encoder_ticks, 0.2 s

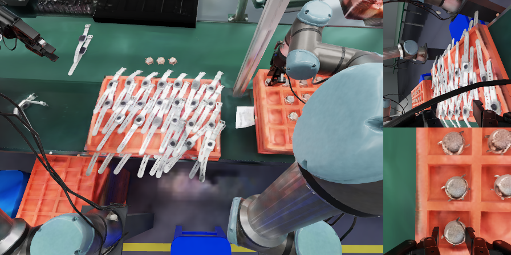R joints 75 -75 110 -130 -89 -104, 566 -318 96, 8 0 -100, -100 3 -8, 41. L joints 109 -52 57 -45 -128 63, 535 456 258, -37 -78 -50, 22 45 -87, 53. Camera 72 -6 755, 39 1 -92, 2 -100 0
2896,1192,3305,572,1037,870,41,3291,1461,2693,1540,590,2766,53

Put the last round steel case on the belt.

2898,1204,3290,577,1037,872,41,3291,1461,2693,1540,590,2766,52
